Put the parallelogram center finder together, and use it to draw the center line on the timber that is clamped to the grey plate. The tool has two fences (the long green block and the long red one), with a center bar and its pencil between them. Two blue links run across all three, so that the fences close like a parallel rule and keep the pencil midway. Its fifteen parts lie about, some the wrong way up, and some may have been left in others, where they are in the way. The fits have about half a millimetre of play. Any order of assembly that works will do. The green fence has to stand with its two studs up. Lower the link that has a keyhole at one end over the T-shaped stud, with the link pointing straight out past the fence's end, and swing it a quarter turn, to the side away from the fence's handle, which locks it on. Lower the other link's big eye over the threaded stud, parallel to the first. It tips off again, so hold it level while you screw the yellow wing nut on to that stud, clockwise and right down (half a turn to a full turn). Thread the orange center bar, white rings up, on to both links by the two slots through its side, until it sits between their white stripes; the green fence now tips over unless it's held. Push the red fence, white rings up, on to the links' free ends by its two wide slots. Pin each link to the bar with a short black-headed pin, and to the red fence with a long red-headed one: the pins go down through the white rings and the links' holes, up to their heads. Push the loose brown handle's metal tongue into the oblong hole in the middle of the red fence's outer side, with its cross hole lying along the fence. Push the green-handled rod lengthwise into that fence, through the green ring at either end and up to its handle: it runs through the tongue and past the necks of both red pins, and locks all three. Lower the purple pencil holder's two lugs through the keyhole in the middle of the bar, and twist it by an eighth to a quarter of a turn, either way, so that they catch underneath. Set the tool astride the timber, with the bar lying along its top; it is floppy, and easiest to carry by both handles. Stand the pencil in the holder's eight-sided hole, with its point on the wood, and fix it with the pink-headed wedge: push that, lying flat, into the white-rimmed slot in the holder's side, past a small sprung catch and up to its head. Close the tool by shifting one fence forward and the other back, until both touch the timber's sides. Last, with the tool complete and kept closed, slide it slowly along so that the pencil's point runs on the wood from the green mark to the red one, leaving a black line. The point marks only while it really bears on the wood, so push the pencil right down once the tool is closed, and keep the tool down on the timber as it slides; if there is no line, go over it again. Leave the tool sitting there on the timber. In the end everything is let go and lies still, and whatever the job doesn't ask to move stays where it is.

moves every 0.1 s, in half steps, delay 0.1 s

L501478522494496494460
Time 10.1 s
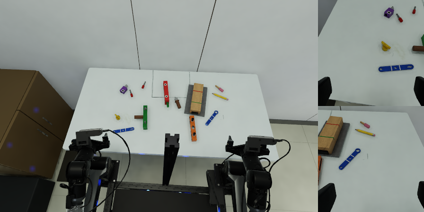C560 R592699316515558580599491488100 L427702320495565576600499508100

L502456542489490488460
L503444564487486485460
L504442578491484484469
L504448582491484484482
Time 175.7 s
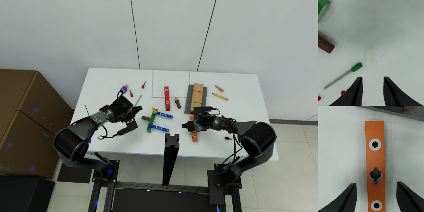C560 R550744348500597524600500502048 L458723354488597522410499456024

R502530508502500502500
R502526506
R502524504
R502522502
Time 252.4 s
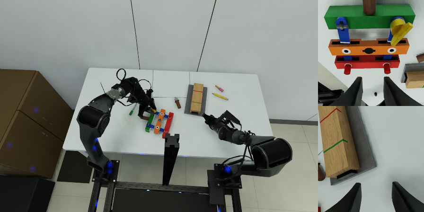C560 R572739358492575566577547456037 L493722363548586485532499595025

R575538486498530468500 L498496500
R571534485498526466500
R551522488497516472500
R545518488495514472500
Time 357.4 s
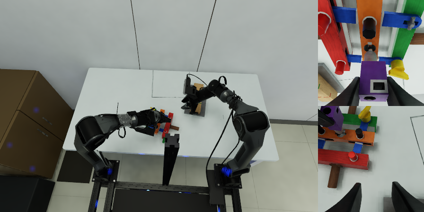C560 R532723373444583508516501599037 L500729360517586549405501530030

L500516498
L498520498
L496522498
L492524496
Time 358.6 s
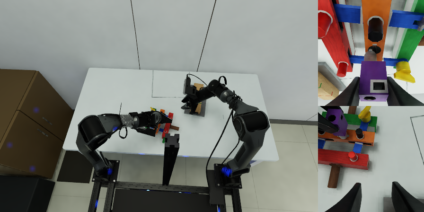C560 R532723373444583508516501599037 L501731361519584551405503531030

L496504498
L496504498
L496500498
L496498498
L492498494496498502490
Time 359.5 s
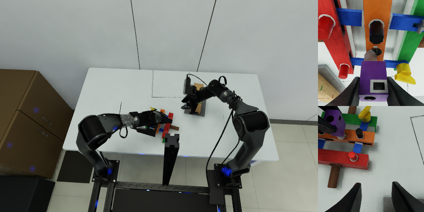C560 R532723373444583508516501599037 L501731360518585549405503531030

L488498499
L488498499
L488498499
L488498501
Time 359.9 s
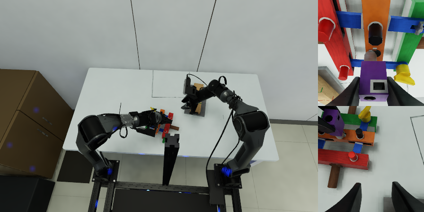C560 R532723373444583508516501599037 L501731359518586548405502531030

L490498500
L492500500
L496500498
hold
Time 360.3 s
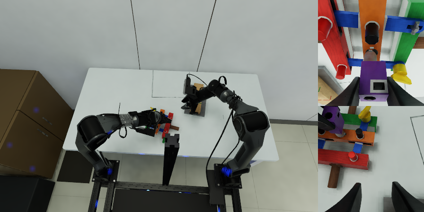C560 R532723373444583508516501599037 L500731359517586548405502530030

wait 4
L498504500
L496508500
L496512500
L498516502
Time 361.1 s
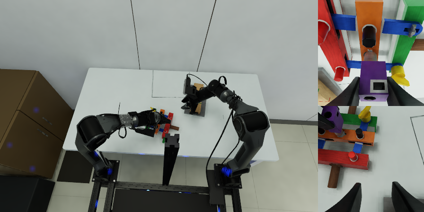C560 R532723373444583508516501599037 L499731359516586548405501530030

L498518502
L498524500
L500500500
L500500500500500500490
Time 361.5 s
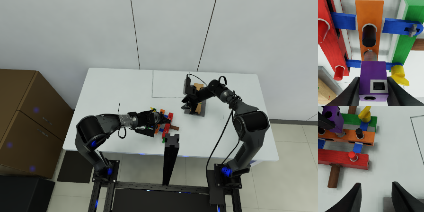C560 R532723373444583508516501599037 L499731359517586548404502529030

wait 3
L500496502
L500494502
L500494502
L502494502
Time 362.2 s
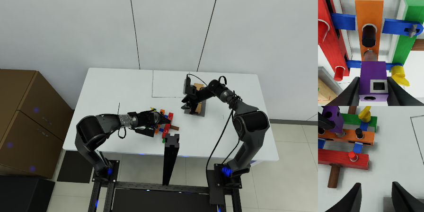C560 R532723373444583508516501599037 L499731359517586548405502530030

L502496502
L502496502
L502496502
L502496502
L502496502
L502496502
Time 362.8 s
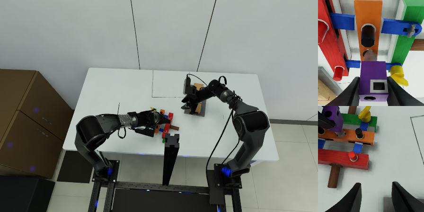C560 R532723373444583508516501599037 L499731359516586548404502529030

L504496502
L504496500
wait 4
L502500500
L500498502
L504498500
L508498500502500502490
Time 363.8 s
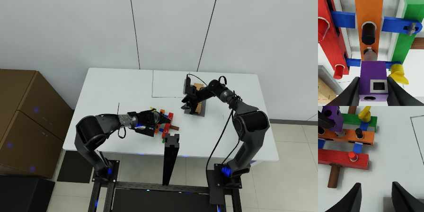C560 R532723373444583508516501599037 L499731359517586549404502529030

L506500500
hold
L498506502
L496506502
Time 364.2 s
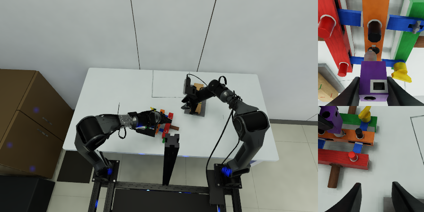C560 R532723373444583508516501599037 L500730359517585549404503529030

L496506502
L498506502
L498504502
hold
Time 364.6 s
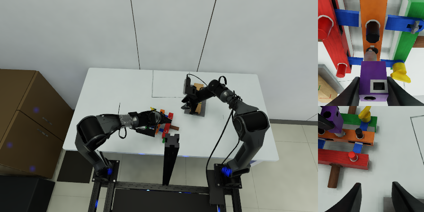C560 R532723373444583508516501599037 L500730359516586549404501529030

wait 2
L496504502
L494506504
L494512504
L494516502
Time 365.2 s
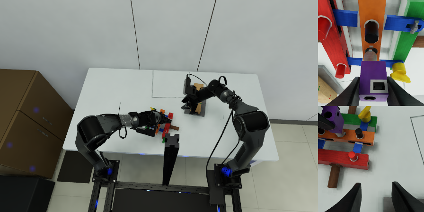C560 R532723373444583508516501599037 L500731360516585549404501530030

L494520500
L496522498
L496526496
L494530496
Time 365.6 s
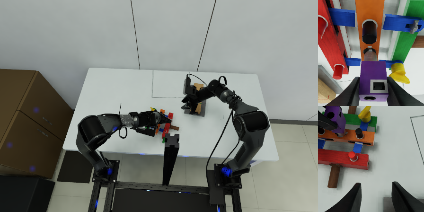C560 R532723373444583508516501599037 L500731360516585551404501529030

L492536494
L500500500500500500490
L500500500
L498504498
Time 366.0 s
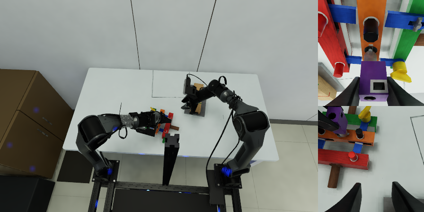C560 R532723373444583508516501599037 L500731361517584552404501529030

hold
L498504498
L498504498
L498500498
L498498498
L496498492496500500490
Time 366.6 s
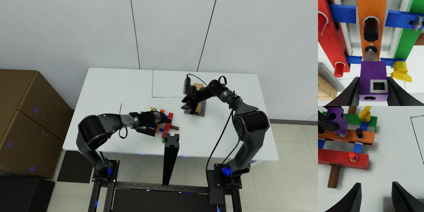C560 R532723373444583508516501599037 L500731361517584552405501530030

L493500488492500502490
L493500488492500502490
L494498492
L494498496
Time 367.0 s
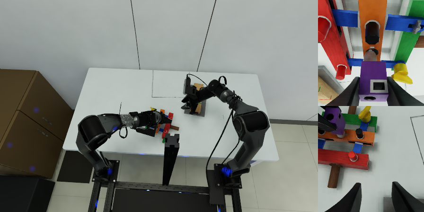C560 R532723373444583508516501599037 L500731360517585549405501531030

L494500498
L494500498
L494498498
L494498498
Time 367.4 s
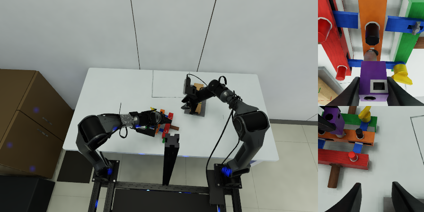C560 R532723373444583508516501599037 L500731359516586548405501531030

L494500498
hold
hold
hold
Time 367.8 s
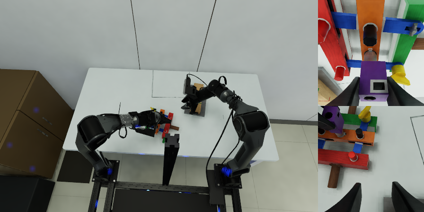C560 R532723373444583508516501599037 L500731359516586548405501530030

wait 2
L504502502
L506506504
L504512504
L502518504
L504518502
